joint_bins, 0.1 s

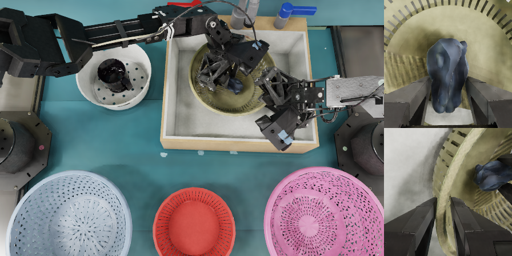R joints -13 -13 51 -24 30 -46, 114 -176 80, 29 34 -89, 55 70 45, 12. L joints 25 46 -29 -24 62 71, 185 -98 43, -23 -35 -91, -81 58 -2, 31. Camera -129 3 677, 28 0 -96, 0 -100 0

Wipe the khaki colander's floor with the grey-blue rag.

128 128 128 128 128 128 0 128 129 130 118 118 137 0
